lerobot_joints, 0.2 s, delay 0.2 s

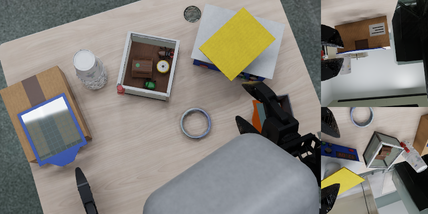R joints 19 -71 51 -147 15 48 -21, 279 -177 197, 77 27 -57, 63 -25 73, 92. L joints 29 23 -38 -79 122 -36 -61, 239 235 89, 100 3 1, 0 -13 99, 20. Camera 157 50 1233, 15 -5 -99, -31 -95 0
{"right_j1.pos": 18.9, "right_j2.pos": -70.6, "right_j3.pos": 51.0, "right_j4.pos": -146.5, "right_j5.pos": 15.4, "right_j6.pos": 47.8, "right_j7.pos": -21.4, "right_grip.pos": 99, "left_j1.pos": 29.2, "left_j2.pos": 22.8, "left_j3.pos": -37.6, "left_j4.pos": -78.8, "left_j5.pos": 121.7, "left_j6.pos": -35.8, "left_j7.pos": -61.3, "left_grip.pos": 22}

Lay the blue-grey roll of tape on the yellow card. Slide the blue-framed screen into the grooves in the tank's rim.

{"right_j1.pos": 21.8, "right_j2.pos": -59.1, "right_j3.pos": 44.6, "right_j4.pos": -147.4, "right_j5.pos": 2.1, "right_j6.pos": 52.2, "right_j7.pos": -24.0, "right_grip.pos": 100, "left_j1.pos": 30.1, "left_j2.pos": 23.5, "left_j3.pos": -34.7, "left_j4.pos": -79.6, "left_j5.pos": 128.3, "left_j6.pos": -28.2, "left_j7.pos": -63.3, "left_grip.pos": 21}
